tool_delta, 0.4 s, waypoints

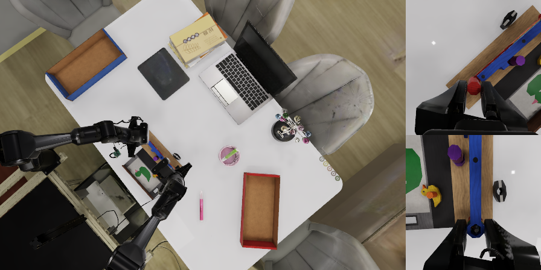R -116 1014 -74, -11 98 18, 75 -4 66, 23. L -250 997 72, 34 94 -3, -5 -1 -100, 18. Camera 1063, 0 100 9, 100 0 0

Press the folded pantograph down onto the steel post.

R499505502496500499493 L498503501500499498482
